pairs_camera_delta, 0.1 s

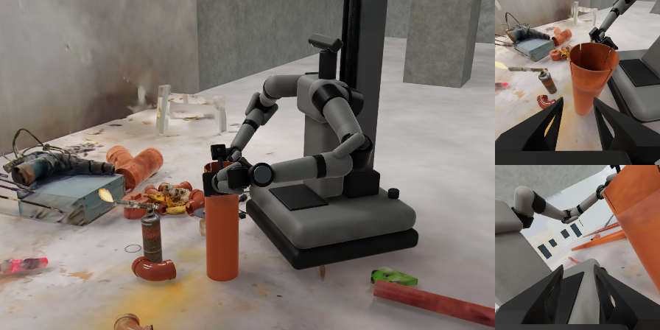R 5 30 1927, 51 6 -86, -62 72 -32, 50. L -91 61 1607, -20 13 97, 97 -7 21, 50. Camera 974, 0 -94 -34

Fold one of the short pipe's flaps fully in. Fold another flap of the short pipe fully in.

R: position x=-28 y=-7 z=-43 rotation rx=+8.2 ry=-3.4 rz=+13.3 grip=+1 | L: position x=-1 y=-1 z=-2 rotation rx=-0.1 ry=+0.0 rz=-0.1 grip=+1
